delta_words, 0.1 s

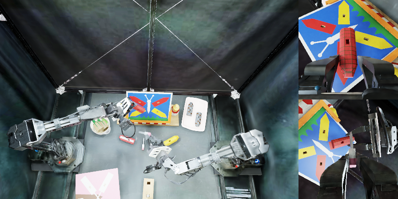R 22 981 273, -59 32 74, -61 -77 -16, 12. L -58 1009 442, 61 69 39, -60 73 -34, 32. Camera 1244, 2 90 43, 100 -3 0

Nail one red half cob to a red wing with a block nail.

R left 8 up 17 away 2 tipaway 14 ccw 3 tipright 12 close 12 L right 5 up 9 away 6 ccw 1 tipright 2 close 32
